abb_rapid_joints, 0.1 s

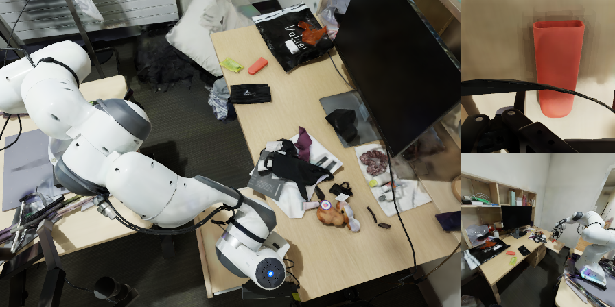R joints -68 68 20 -73 -9 128 -128, 431 -525 -19, 6 25 -97, -97 24 0, 76. Camera 308 -645 1024, 14 43 -89, 95 -30 0
MoveAbsJ [-68.3,68.3,19.6,-72.5,-8.8,127.9,-128.2], vmax, fine, tool0;
g_MoveTo 76.5;

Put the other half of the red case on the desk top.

MoveAbsJ [-68.3,68.7,19.7,-72.0,-8.5,127.8,-128.5], vmax, fine, tool0;
g_MoveTo 76.6;
